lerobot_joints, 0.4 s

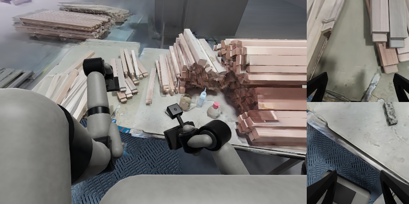R joints 22 20 -31 -149 14 83 19, 386 -21 89, 53 26 -80, 44 -90 0, 60. L joints -14 -3 15 -99 -3 80 -1, 623 289 117, 53 13 -84, 23 -97 0, 89. Torso joints 630. Base. Camera 62 61 602, 70 0 -71, 0 -100 1
{"right_j1.pos": 22.5, "right_j2.pos": 19.9, "right_j3.pos": -31.4, "right_j4.pos": -149.4, "right_j5.pos": 13.5, "right_j6.pos": 82.8, "right_j7.pos": 19.5, "right_grip.pos": 66, "left_j1.pos": -13.8, "left_j2.pos": -2.9, "left_j3.pos": 14.9, "left_j4.pos": -99.5, "left_j5.pos": -3.1, "left_j6.pos": 80.2, "left_j7.pos": -0.5, "left_grip.pos": 99, "t1.pos": 629.5, "forward.pos": 0.0, "left.pos": 0.0, "turn_left.pos": 0.0}

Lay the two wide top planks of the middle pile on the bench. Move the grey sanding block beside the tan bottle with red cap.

{"right_j1.pos": 22.5, "right_j2.pos": 19.9, "right_j3.pos": -31.4, "right_j4.pos": -149.4, "right_j5.pos": 13.5, "right_j6.pos": 82.8, "right_j7.pos": 19.4, "right_grip.pos": 67, "left_j1.pos": -13.8, "left_j2.pos": -2.9, "left_j3.pos": 14.9, "left_j4.pos": -99.5, "left_j5.pos": -3.1, "left_j6.pos": 80.2, "left_j7.pos": -0.5, "left_grip.pos": 99, "t1.pos": 629.5, "forward.pos": 19.1, "left.pos": -4.0, "turn_left.pos": 0.0}
